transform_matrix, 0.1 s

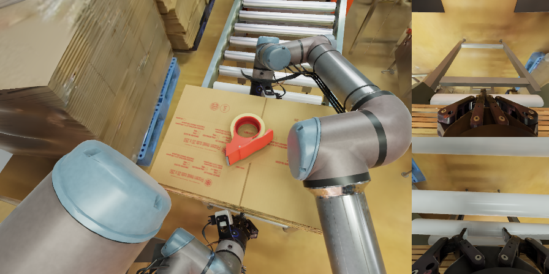R 564 66 784, -64 1 -77, -1 -100 0, 87. L 201 36 781, 70 -1 -72, 1 100 -1, 0. Camera 70 -5 1616, 41 26 -87, 29 -95 -15
right matrix: 0.770 -0.013 -0.638 0.564 -0.013 -1.000 0.005 0.066 -0.638 0.004 -0.770 0.784; gripper: 0.087
left matrix: -0.716 0.009 0.698 0.201 -0.001 1.000 -0.014 0.036 -0.698 -0.011 -0.716 0.781; gripper: 0.000

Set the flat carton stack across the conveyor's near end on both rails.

right matrix: 0.765 -0.013 -0.644 0.560 -0.014 -1.000 0.003 0.067 -0.644 0.007 -0.765 0.779
left matrix: -0.717 0.008 0.697 0.201 -0.002 1.000 -0.013 0.037 -0.697 -0.011 -0.717 0.778
